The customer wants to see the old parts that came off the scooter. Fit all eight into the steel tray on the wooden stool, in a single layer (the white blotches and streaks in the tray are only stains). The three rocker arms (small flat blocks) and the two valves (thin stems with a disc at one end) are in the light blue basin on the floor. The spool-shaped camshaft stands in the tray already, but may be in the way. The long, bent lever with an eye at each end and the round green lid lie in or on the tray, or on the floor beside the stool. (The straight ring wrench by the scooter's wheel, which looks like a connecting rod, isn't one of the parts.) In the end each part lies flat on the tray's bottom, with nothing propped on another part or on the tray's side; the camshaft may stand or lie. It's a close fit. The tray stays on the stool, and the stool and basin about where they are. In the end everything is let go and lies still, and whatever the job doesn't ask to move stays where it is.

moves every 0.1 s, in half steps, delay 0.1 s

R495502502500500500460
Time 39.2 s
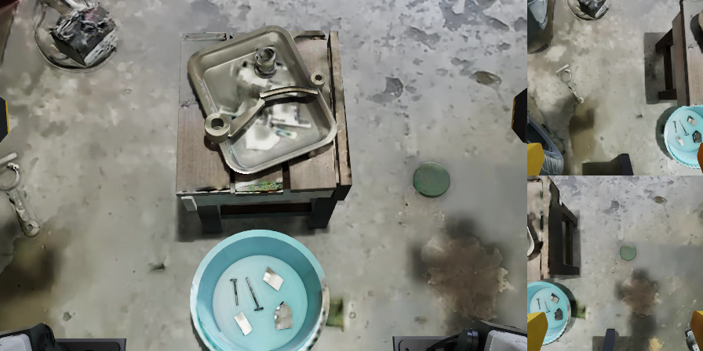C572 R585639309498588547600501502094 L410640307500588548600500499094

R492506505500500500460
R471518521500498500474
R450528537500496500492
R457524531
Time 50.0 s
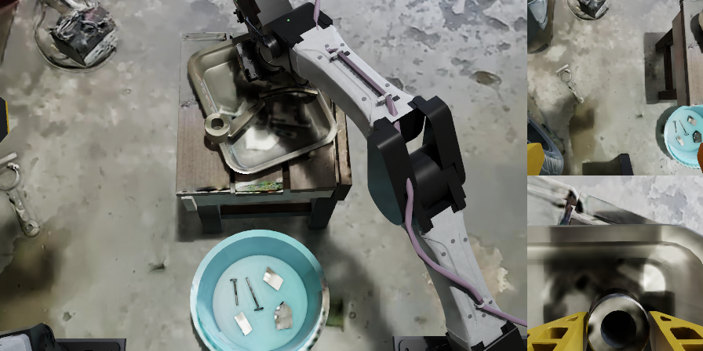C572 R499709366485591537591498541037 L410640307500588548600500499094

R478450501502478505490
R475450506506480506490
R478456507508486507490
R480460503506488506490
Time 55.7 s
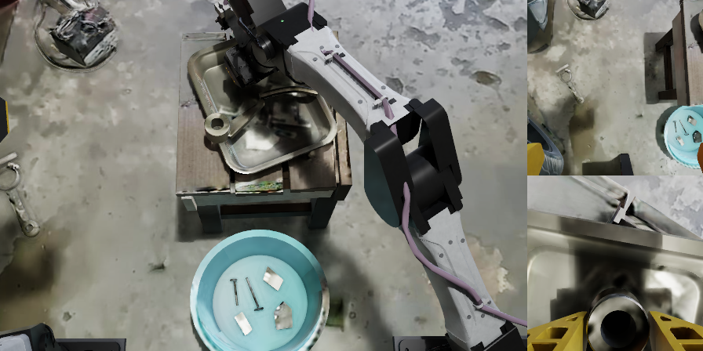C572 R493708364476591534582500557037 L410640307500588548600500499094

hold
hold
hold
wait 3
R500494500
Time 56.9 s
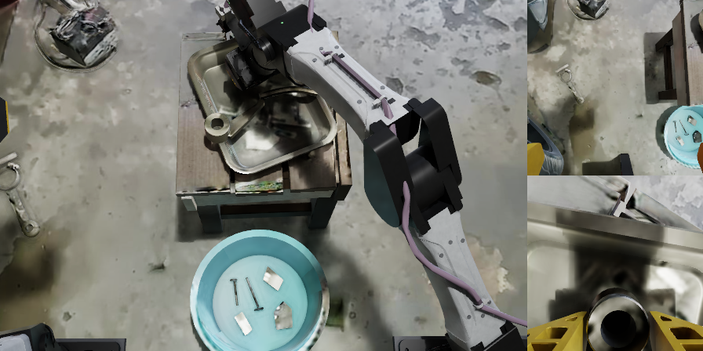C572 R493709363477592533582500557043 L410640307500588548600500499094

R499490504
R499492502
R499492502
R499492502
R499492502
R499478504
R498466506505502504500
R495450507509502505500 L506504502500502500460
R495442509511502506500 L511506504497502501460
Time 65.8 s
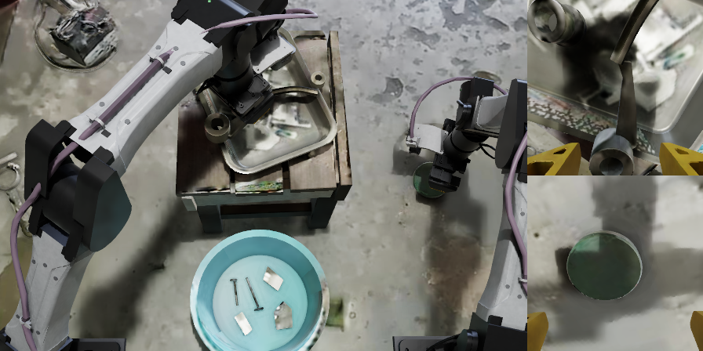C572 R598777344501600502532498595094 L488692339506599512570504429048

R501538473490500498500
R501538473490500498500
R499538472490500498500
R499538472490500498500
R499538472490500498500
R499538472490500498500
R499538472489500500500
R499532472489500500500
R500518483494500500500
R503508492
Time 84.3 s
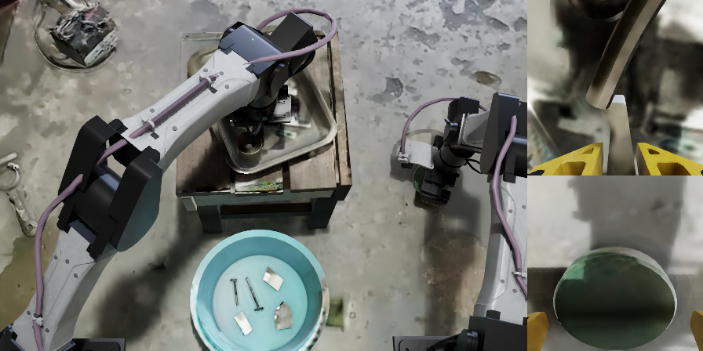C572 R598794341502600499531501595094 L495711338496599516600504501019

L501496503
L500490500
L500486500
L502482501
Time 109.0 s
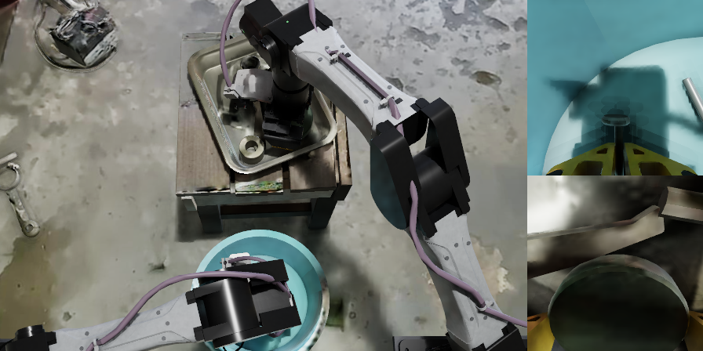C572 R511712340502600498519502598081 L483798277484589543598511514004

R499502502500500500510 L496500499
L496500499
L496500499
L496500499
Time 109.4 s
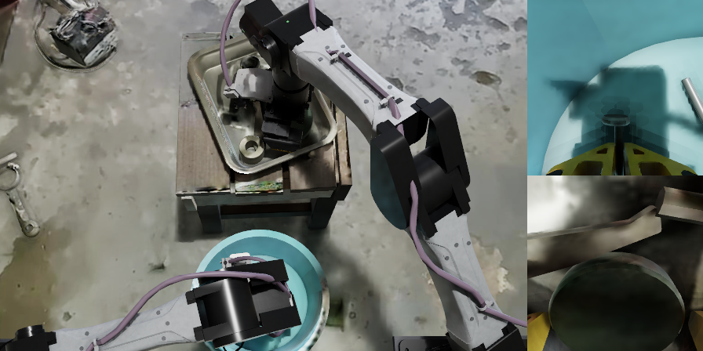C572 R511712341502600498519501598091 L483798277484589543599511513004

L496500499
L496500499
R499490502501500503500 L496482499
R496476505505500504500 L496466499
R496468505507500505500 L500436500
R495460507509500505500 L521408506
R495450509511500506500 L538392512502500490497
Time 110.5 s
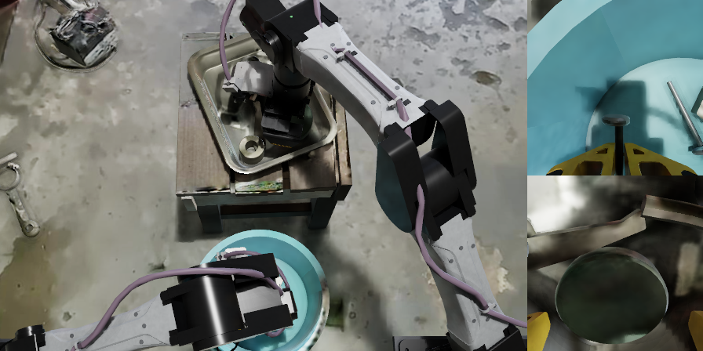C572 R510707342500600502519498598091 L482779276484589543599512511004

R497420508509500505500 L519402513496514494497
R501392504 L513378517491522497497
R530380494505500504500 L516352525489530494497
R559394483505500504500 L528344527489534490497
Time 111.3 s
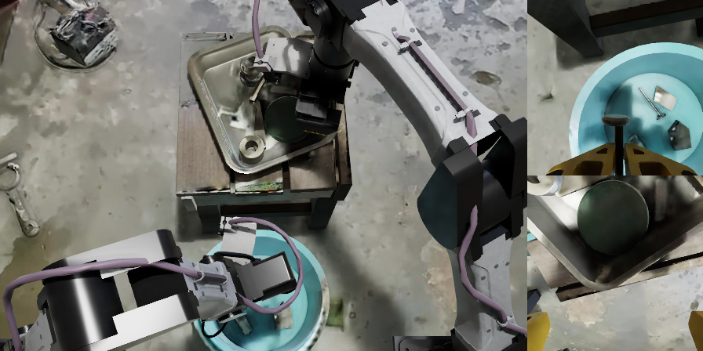C572 R524685337499600504521496598091 L484742282495591541599510488004

R557492467 L508426507493522495497
R563492468 L506420506493522495497
R576486460 L510404512494522494497
R558484470499496502500 L519420513495518490497
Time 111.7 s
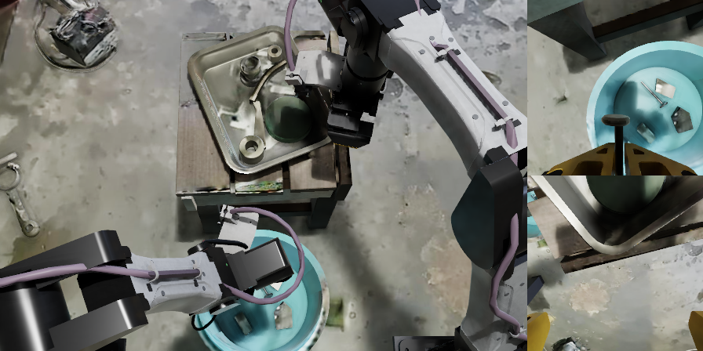C572 R535685332500600502521498598091 L482731283497592538597512477004

R556486469 L525418520496520488497
R560492464 L526410527497524486497
R573494458496496501500 L530394534497526484497
R556490469 L534408529500522483497
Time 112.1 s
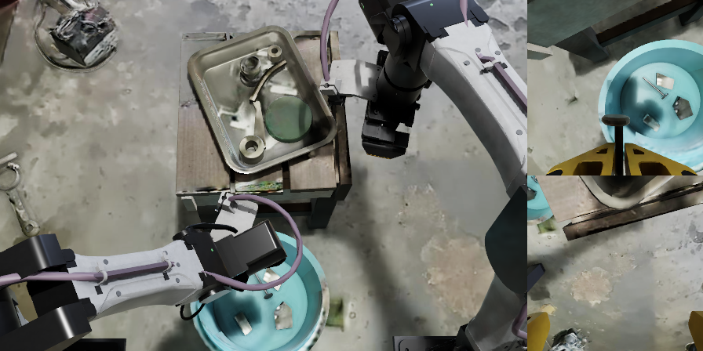C572 R546683327501600501521499598091 L481721285500594535594512468004

R554490469 L531412537500524483497
R559494462 L523414542497528486497
R573494458497496501500 L521404554499530485497
R553492470 L529414544500528483497
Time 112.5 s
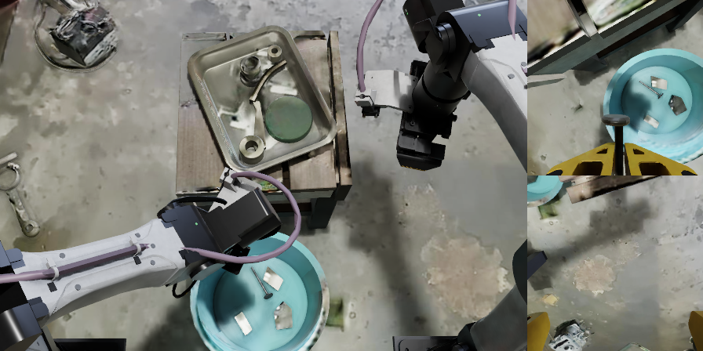C572 R557682322501600500521500598091 L482711291505594533590509458004

R547494470497494501500 L527422550502530484497
R548498466496494501500 L521426559499532485497
R559498460496496501500 L518424573502534484497
R546498468 L520436556502530484497
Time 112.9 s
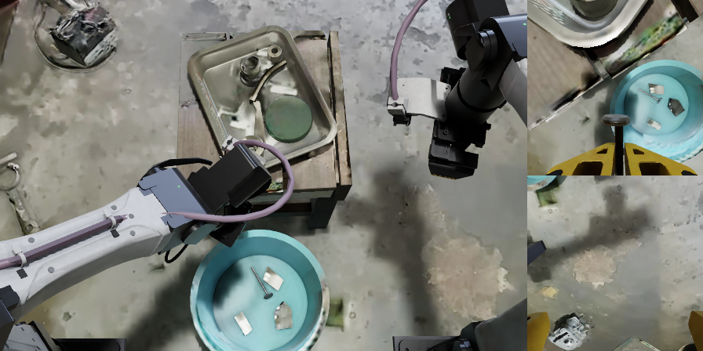C572 R567680318501600500521499598091 L482702300513594531585506448004

R536498471497494501500 L517452557500530487497
R534500472496494501500 L515462565498532489497
R539502469496496501500 L515462582500532487497
R529500474496496501500 L514466562500528487497
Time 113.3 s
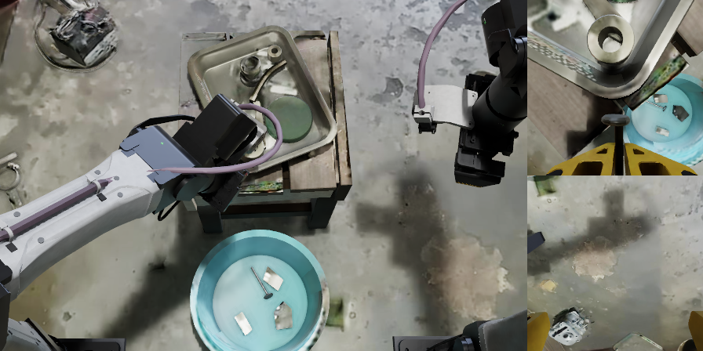C572 R574679316501600501521499598091 L482697311519593530578504438004

R520500475496496501500 L516470561502528488497
R515502478496496501500 L516476567500530487498
R518502475494496500500 L514478586503530486497
R515502478494498500500 L510478565503524486497
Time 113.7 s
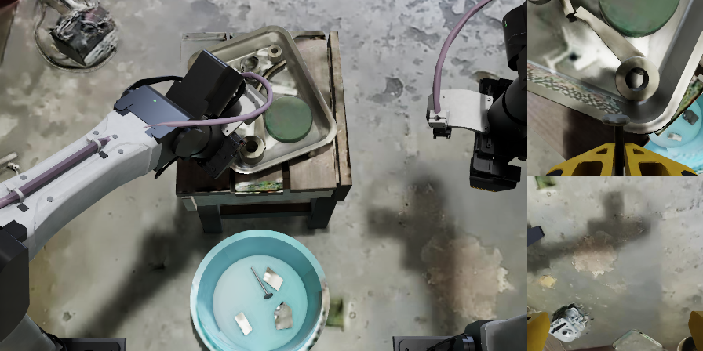C572 R578679314502600501520499598091 L482696323524593528571503430004

R509502480 L511476564503526486497
R504504482 L515474571503526486497
R504504482 L515474588504528484497
R504504484 L511478564503522486497
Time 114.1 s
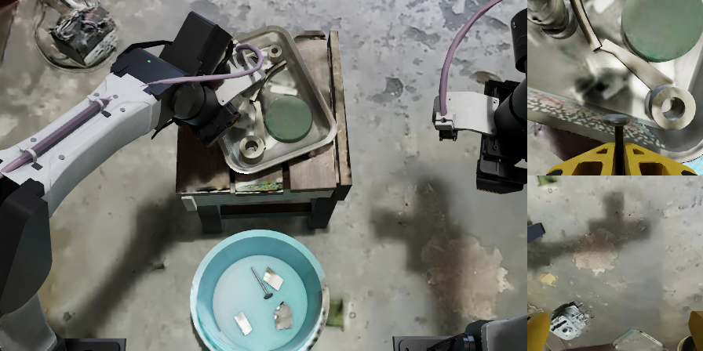C572 R580679313502600501519499598091 L481696335528593525564502423004

R502504484 L513480558505524485497
R502504484 L514480554505524485497
R502504484 L514482560505522485497
R501504485 L511484546503518486497
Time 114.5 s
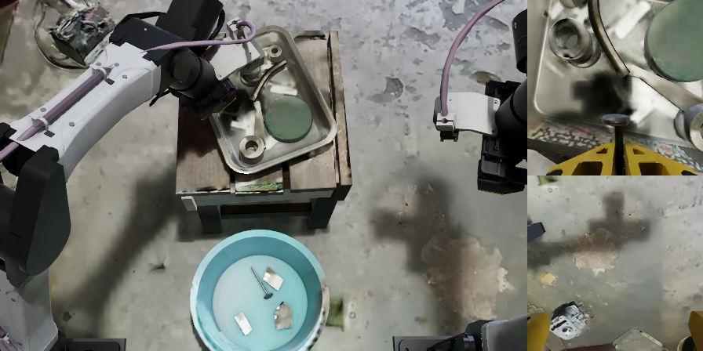C572 R580679313502600500519499598091 L481698345533592524556502417004

R501502485 L514490531502512488497
R499502485 L518494519502510488497
R499504485 L518496515502506490497
R501502485 L518496515503504491497
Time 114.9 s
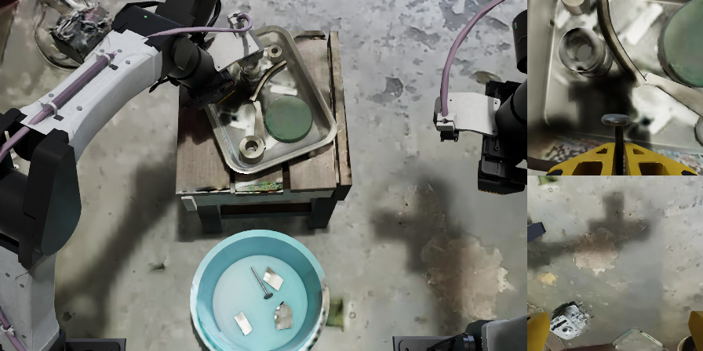C572 R580679313502600500519499598091 L481701349534592522552501414004

R501504485 L517492517503502491497
R501502485 L516486514503502491497
R501504485 L517488512503502491497
R501504485 L517490512505502491497
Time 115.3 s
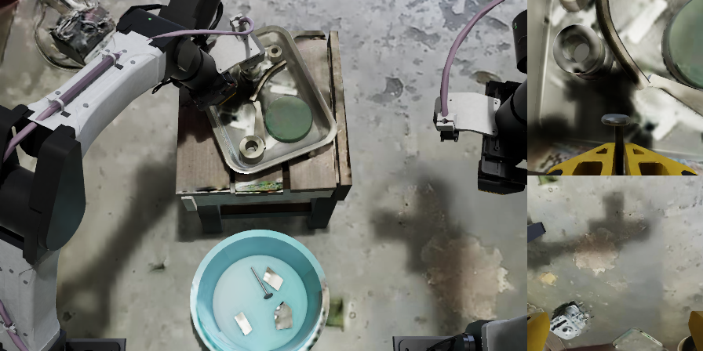C572 R580679313502600500519499598091 L481703350534592521551501414004

R499502485 L516492510503502491497
R501504485 L511492504501500492497
R501504485 L510494502500500494497
R499502485 L508494501500500494497
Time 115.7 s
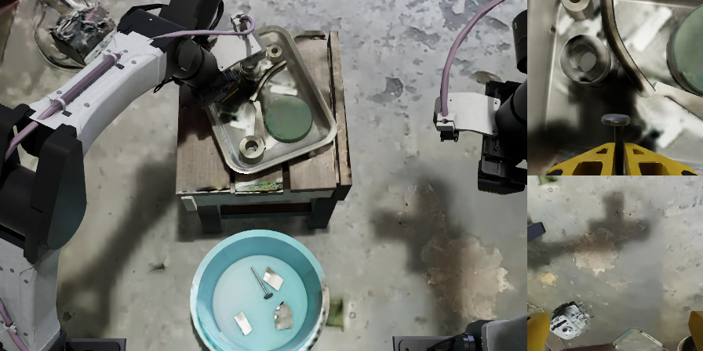C572 R580679313502600500519499598091 L482703351535591524551502414004

R499504485 L509494499
R501504485 L508496496
R501504485 L508496496
R501504485 L508496496
R501502485 L506496496
R501504485 L506496496
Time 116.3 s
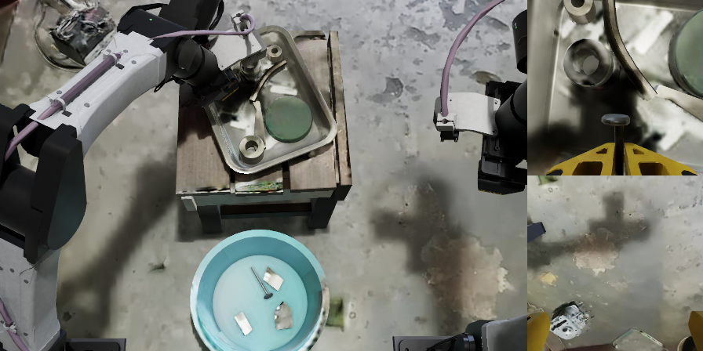C572 R580679313502600500519500598091 L482703352535590524551503414004

R500502487 L506496496
R500502489 L506496496
R500502489 L506496496
R499502491 L506496496
R499502491 L506496496
R499502491 L506496496
R499502491 L503496497
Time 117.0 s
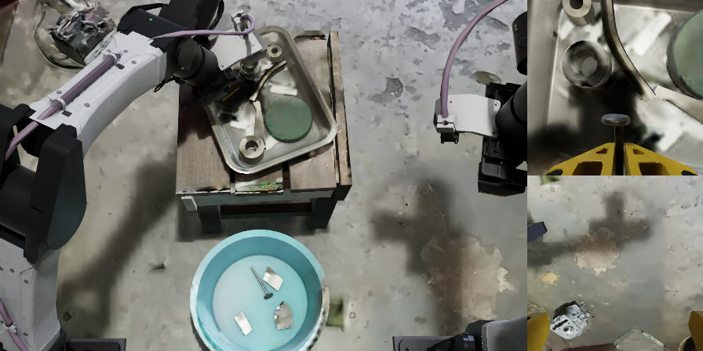C572 R580679312502600500519500598091 L483703352536590524551502414004

R501502492 L503496499
R501502492
R500500494
R499500496
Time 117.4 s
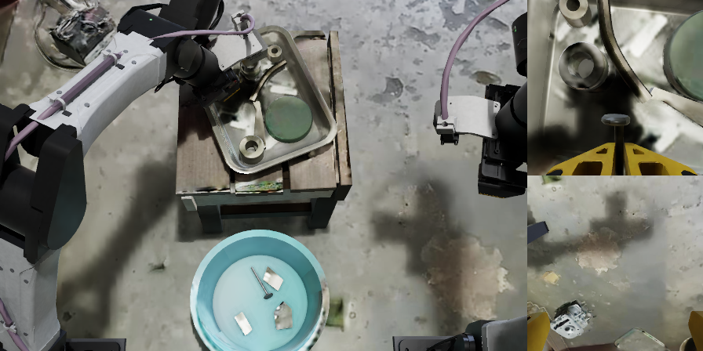C572 R580679312502600499519501598091 L483703352537590523551501414004

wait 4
L501506498
L503514499
L503522497498502499497
L504526495
L504524495
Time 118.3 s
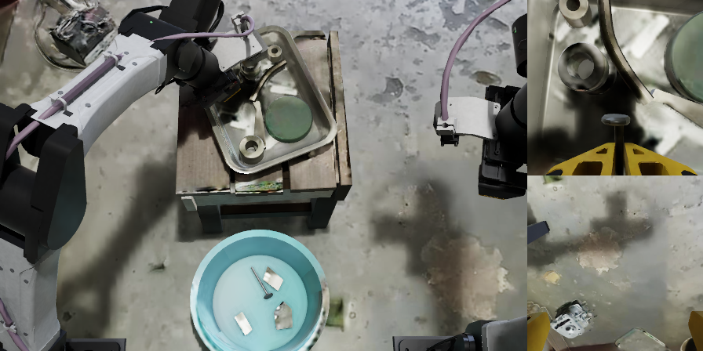C572 R580679311502600499519501598091 L483703352538589524551501414004

L503530492
L503532492
L503536491
L503538491
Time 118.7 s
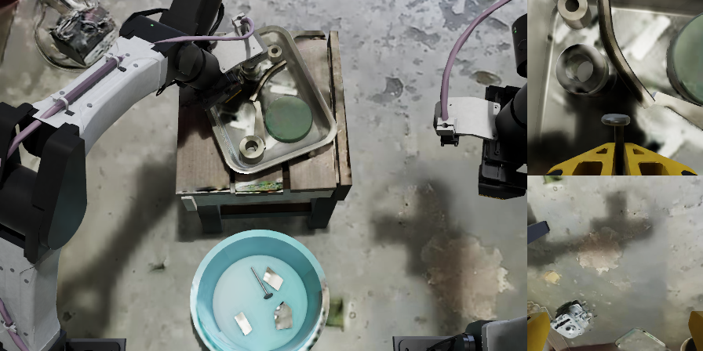C572 R580679311502600498519501598091 L484705352539589525551502414004

L506538489
L506532489
L506526489
L505520493
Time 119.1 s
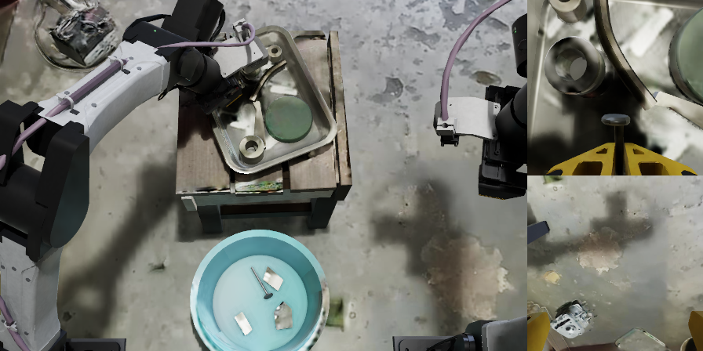C572 R580679311502600498519501598091 L484708352539589524551501414004

L504518495
L502518494
L504518495
L504518495
L504518495
L504518495
L502516494
L502514494
L501508496
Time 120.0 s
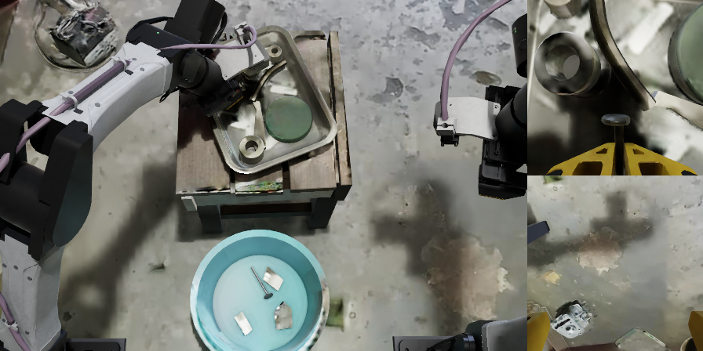C572 R580679311502600498519501598091 L484709351538590523551501414004

L501506496
L501506496
L501506496
L501506498
L501506498
L501506498
L501506498
L501504498
L501504498
hold
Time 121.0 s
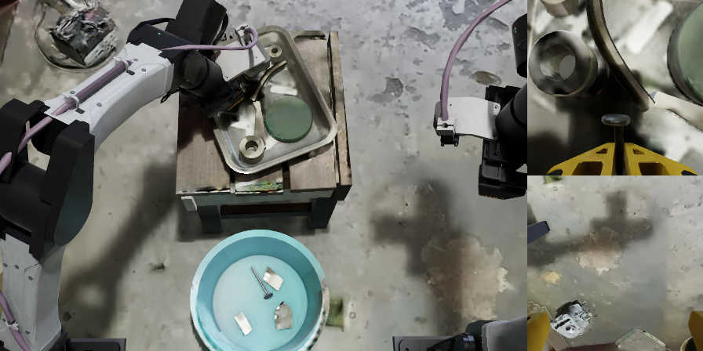C572 R580679311502600498519501598091 L484710351538590523551500414004

hold
L499508497
L499514497
L499514497
L499516497
L499518497
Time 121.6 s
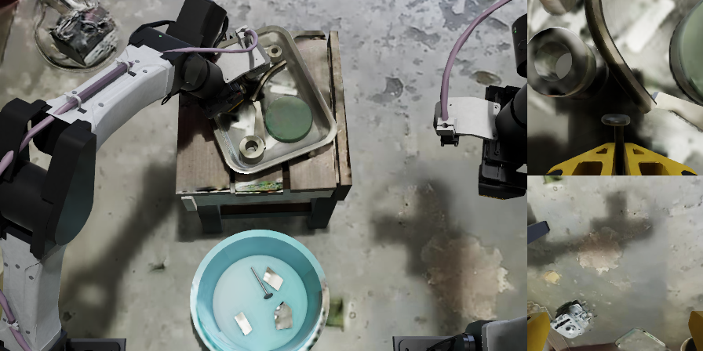C572 R580679311502600498519501598091 L484711351538590523551501414004

L499516497
L499518496
L499516497
L499512497
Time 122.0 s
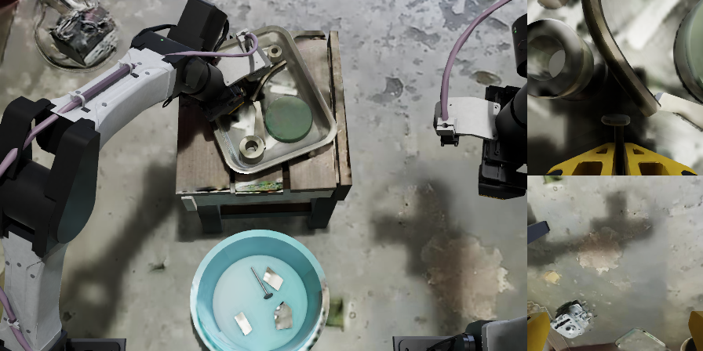C572 R580679311502600498519501598091 L484714351538589523550501414004

L499508497
L499504497
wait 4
L500500500501500503514
L500500500501500503507
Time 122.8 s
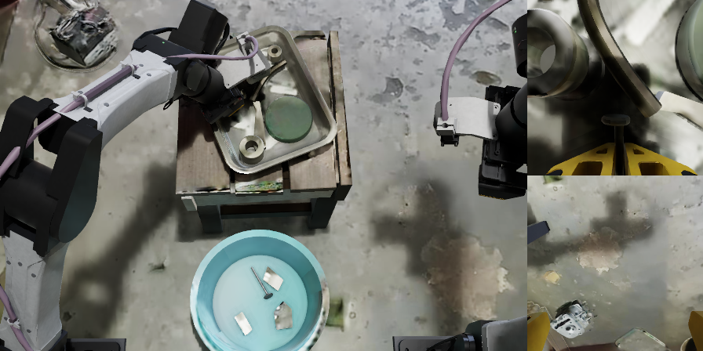C572 R580679311502600498519501598091 L484715350538590522550500414005

hold
L497500503
L495500502
L495500502
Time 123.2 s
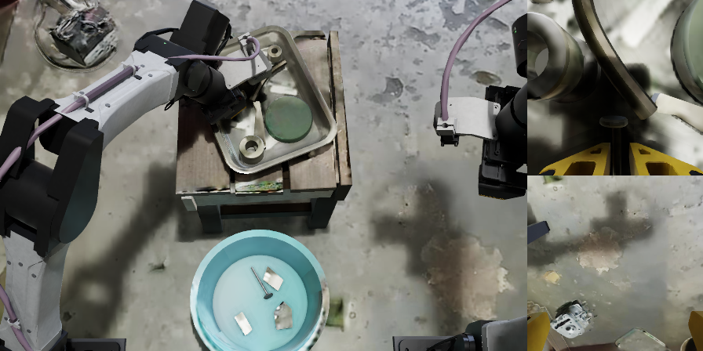C572 R580679311502600498519501598091 L485715350538590522550500413010

L495500502
L495500502
L495500502
L498486506504500499500
L499474508
L501462509508500496500
L502448513512500496500
L503428516515500495500
L505412517518500492500
L508388501517496493540
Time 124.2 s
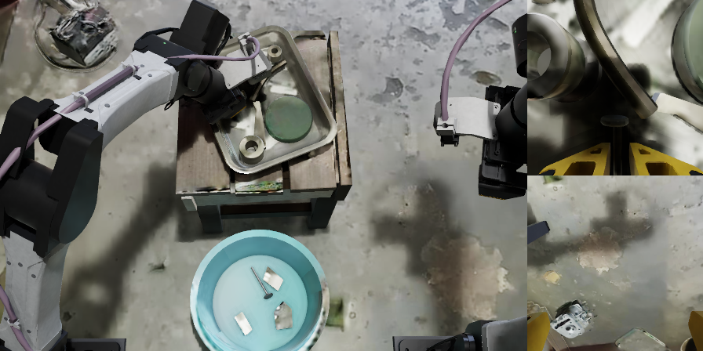C572 R580679311502600498519501598091 L485714350538589523550501413010

L511374483515490495540
L517394453510486497524
L522422434508486496506
L520448422504484499500
